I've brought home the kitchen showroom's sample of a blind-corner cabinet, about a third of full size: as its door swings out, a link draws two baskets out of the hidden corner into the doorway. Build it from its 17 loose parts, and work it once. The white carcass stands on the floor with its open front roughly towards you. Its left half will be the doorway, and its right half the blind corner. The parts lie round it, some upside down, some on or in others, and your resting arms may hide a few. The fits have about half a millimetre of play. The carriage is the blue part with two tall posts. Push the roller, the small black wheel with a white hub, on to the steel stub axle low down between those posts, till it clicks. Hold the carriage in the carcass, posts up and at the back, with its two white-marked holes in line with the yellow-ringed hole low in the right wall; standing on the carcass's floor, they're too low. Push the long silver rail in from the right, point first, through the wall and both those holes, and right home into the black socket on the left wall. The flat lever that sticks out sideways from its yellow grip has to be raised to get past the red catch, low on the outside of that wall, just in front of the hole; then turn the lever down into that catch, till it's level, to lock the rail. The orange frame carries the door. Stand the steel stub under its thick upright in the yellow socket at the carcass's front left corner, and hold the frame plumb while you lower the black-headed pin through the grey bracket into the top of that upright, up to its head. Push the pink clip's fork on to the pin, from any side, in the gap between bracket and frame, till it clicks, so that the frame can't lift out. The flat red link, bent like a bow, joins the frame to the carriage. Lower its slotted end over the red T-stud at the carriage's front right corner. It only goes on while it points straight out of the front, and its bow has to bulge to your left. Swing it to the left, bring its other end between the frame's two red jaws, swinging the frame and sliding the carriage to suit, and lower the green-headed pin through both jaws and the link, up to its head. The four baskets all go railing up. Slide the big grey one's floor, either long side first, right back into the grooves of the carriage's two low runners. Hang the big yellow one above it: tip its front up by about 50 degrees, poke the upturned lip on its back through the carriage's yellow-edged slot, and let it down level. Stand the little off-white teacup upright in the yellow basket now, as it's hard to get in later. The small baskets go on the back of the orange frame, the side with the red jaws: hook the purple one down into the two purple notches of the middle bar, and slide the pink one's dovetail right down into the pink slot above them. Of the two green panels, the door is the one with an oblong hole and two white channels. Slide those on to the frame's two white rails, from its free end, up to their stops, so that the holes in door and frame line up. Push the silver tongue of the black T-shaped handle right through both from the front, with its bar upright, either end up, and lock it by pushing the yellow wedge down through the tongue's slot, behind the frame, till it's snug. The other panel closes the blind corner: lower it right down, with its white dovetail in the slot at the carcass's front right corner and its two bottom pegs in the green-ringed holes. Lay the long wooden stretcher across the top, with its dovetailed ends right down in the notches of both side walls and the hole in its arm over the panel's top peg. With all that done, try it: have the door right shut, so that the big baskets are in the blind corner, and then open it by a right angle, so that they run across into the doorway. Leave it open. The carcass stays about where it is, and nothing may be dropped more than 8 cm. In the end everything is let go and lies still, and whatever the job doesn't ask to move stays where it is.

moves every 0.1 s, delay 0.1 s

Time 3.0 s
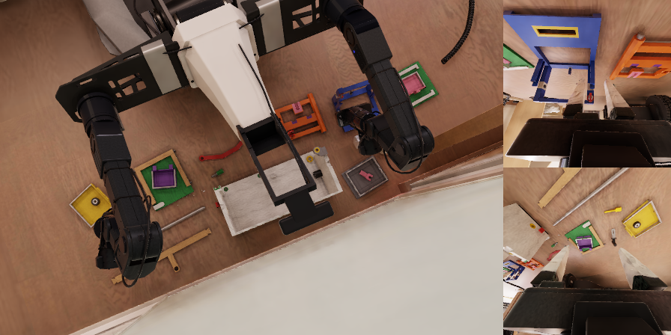C581 R414820260505599514401504512083 L575855350484588544405500467029

R481517505507514498495 L499503507
R473522507508517499494 L501501503
R471523508508518499500 L502500502
R472523508508518499494 L502500502
R472523508507517498495 L502500502
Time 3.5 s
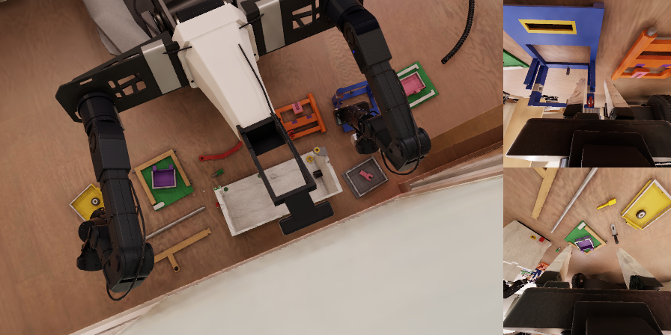C581 R404828261514597522408505539074 L574857352483587547405499467029

R473523509507516498493
R472522510507517498495
R472523511506518498494
R470524511506518498500
R472523513506518498494
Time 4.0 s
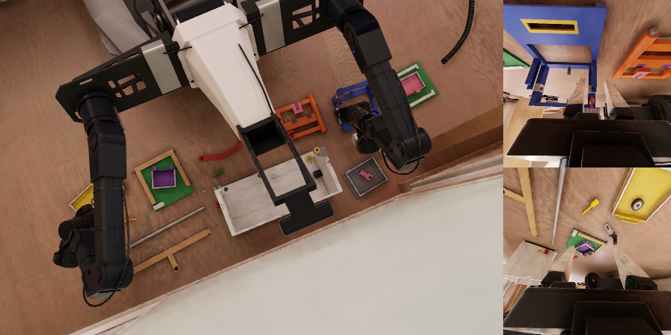C581 R393837263524594524421505561065 L575857353483587547405499467029

R472523512505518498495
R473522513505517497492
R473522513505517497495
R472522514505518498495
R472523515505518498500
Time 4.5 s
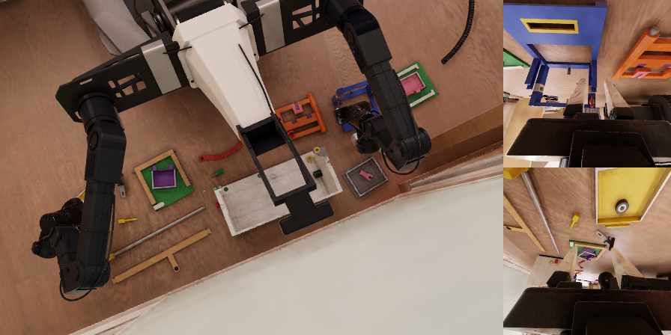C581 R381846267536591521443503582055 L575857353483587547405499467029

R472523516504518498493
R475521515504516498495
R483515512503510498500
R487514508502507498495
R490514506501506498495
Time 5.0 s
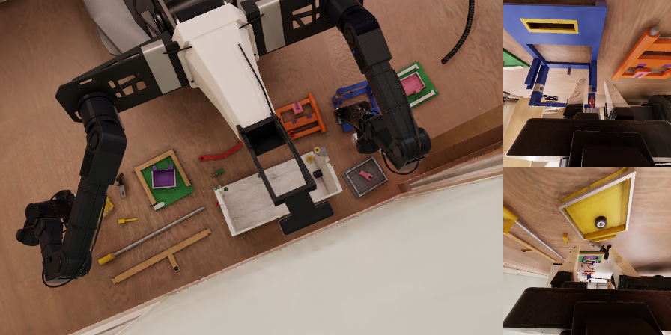C581 R370855272544589516465500594047 L575857353483587547405499467029

R491514506501505499500
R493512507501504499500
R494510505501503499500
R495509504501503499500
R497508503
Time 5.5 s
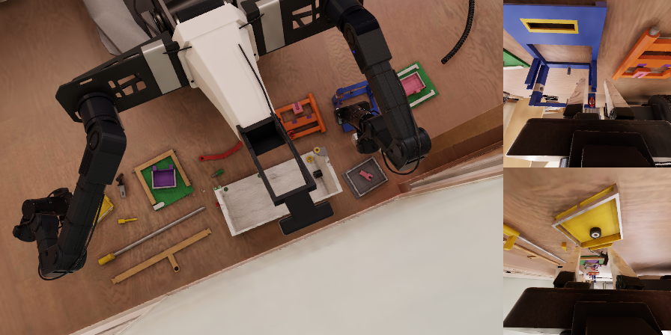C581 R366860273546588514472500596044 L575857353483587547405499467029

R497507503501502499500
R497507503
R497507502501502499500
R499505503
R500503502
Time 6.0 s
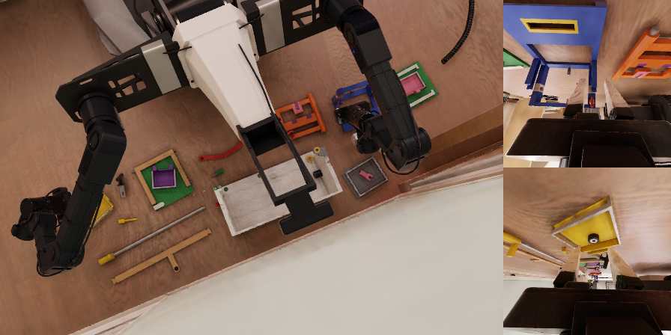C581 R364862274547588513475499597044 L575857353483587547405499467029

R501501502
R502501501
R502501501
R502501500
R501501500
L499508503
L498515507
L498518508500500499500
L498515508
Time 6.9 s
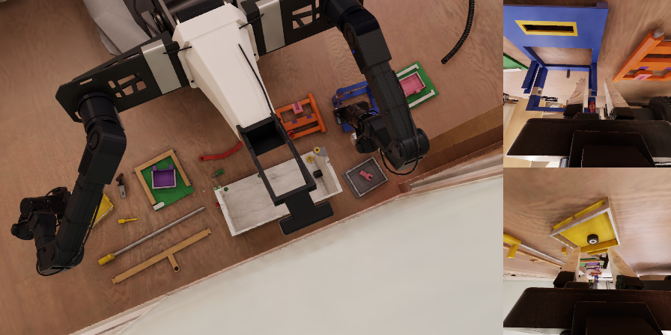C581 R364862274547587513475499597044 L574860354483587547405499467029

L498513506
L499509504
L500508503
L500507502
L500508502
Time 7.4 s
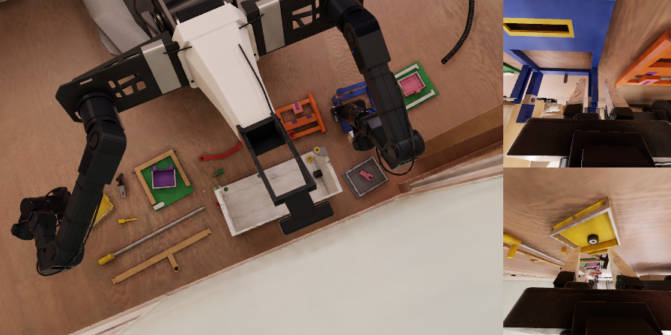C581 R364862274547587513475499597044 L573865356483587547405500467029

L500507503
L500507503
L500505502
L500503500
L501502499499500499472
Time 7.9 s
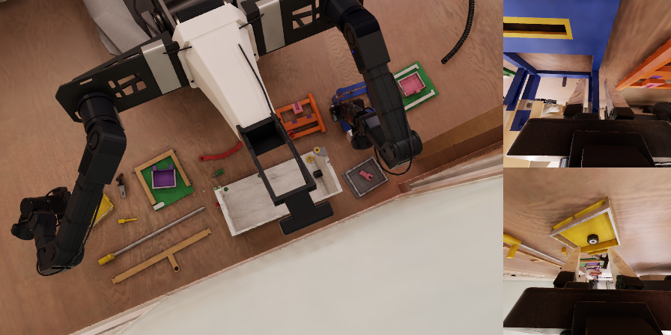C581 R364862274547587513475499597044 L573867358483587547405500467029

L501502498499500499472
L500501499499500499485
L500500500500500499491
L500501499499500500491
L501501499499500500491
hold
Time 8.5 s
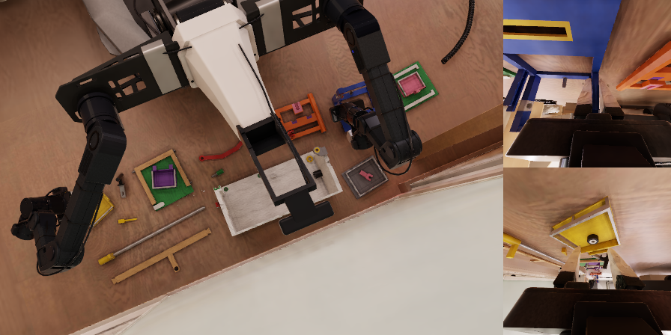C581 R364862274547587513475499597044 L573867357484587547405500467010

hold
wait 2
L501484499500499499491
L501467499
L508456493500494493491
L515455486500489488491
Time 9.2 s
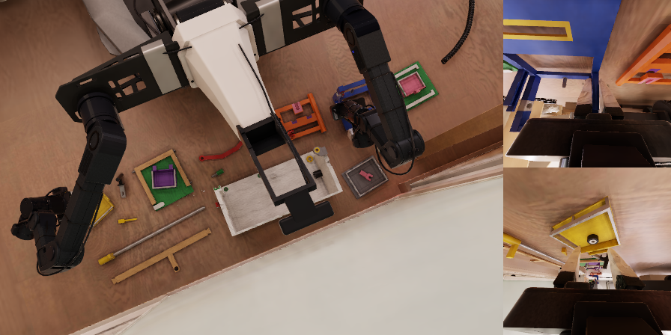C581 R364862274547587513475499597044 L573861358485588546406502466010

L519462482498488485491
L519468482497488484491
L517475486497489484491
L515480487496490484491
L512486489496490485491
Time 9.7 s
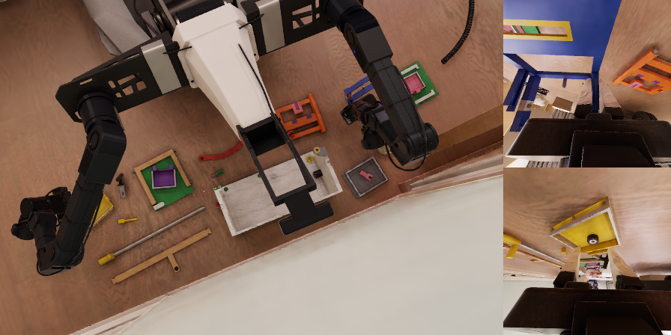C581 R364862274547587513476499597044 L582848351499591541419523446010

L511490490496490485491
L509493491496490485491
L507494492496491485491
L506494494496491485491
L505495496496491486491
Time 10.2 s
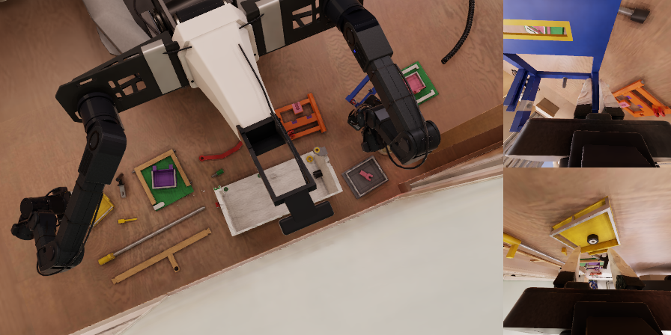C581 R364862274547587513476499597044 L589845346519592535440539430010

L504496497496491486491
L504497498496492485491
L503497499495492485491
L503498500495492486491
L503498501496492486491
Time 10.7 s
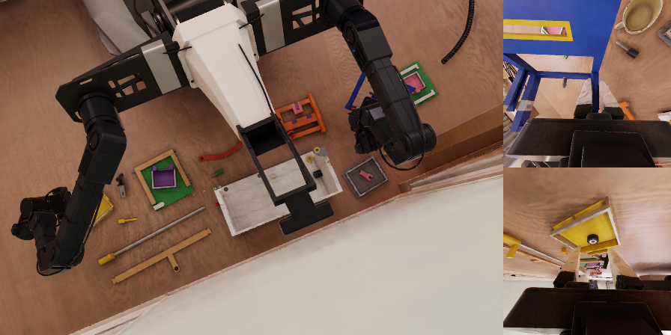C581 R364862274547587513476499597044 L593844343539587529466543416010

L504499500495492486491
L504500499495492486491
L504500499494492485491
L504501500494493485491
L505502500494493486491
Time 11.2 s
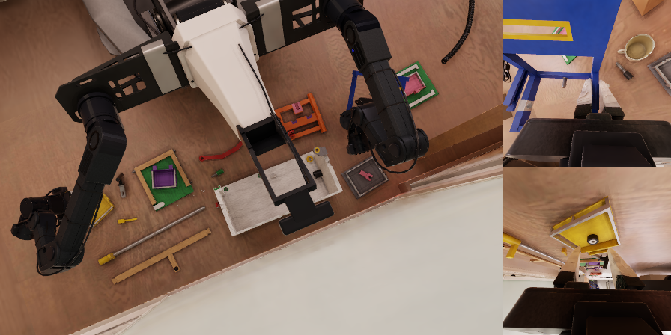C581 R364862274547587513476499597044 L596843342557578527492538408010

L506503501494492486491
L508504500493492486491
L508509500492493486491
L509512501492493486491
L509517503493493486491
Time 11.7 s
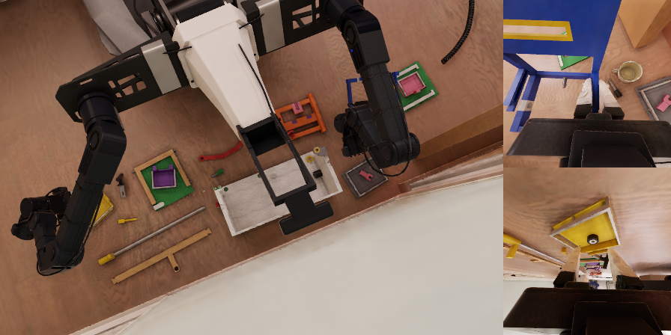C581 R364862274547587513476499597044 L601845340571565525514522404010

L510519502492492486491
L510523503492493487491
L508523503494495489491
L505521504495496491491
L502513504498498495491
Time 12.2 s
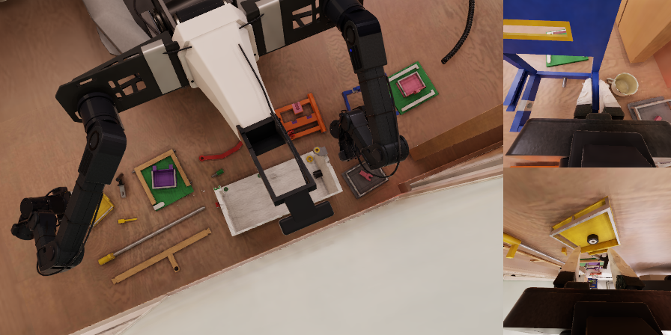C581 R364862274547587513476499597044 L605855340581552525529501404010

L501511504
L501510503501499499491
L502509502
L501508502
L501507502
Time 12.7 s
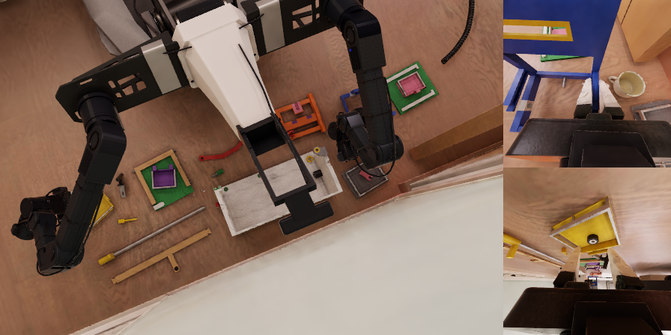C581 R364862274547587513476499597044 L605860340582551525530498405010

L500507502502500499491
L500506503
L500506503
L501503503
L501500502
